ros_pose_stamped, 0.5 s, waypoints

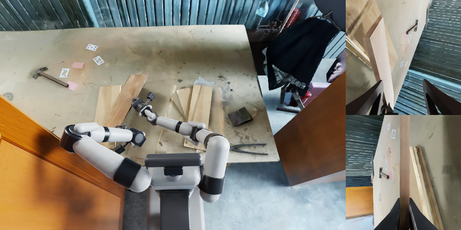R 524 237 156, 74 55 -38, -16 -40 -90, 10. L 291 288 231, 57 73 -39, 13 38 91, 50. Camera -184 -4 1292, 46 0 -89, -3 -100 -2
right_pose: {position: {x: 0.5237, y: 0.2370, z: 0.1558}, orientation: {x: -0.779, y: 0.287, z: -0.305, w: 0.467}}
right_gripper: {position: 0.0102}
left_pose: {position: {x: 0.2910, y: 0.2879, z: 0.2313}, orientation: {x: 0.219, y: 0.803, z: 0.511, w: 0.215}}
left_gripper: {position: 0.0497}

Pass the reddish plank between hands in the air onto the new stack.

right_pose: {position: {x: 0.5250, y: 0.2382, z: 0.1591}, orientation: {x: -0.776, y: 0.288, z: -0.306, w: 0.471}}
right_gripper: {position: 0.0000}
left_pose: {position: {x: 0.2945, y: 0.2896, z: 0.2067}, orientation: {x: 0.226, y: 0.807, z: 0.502, w: 0.216}}
left_gripper: {position: 0.0504}
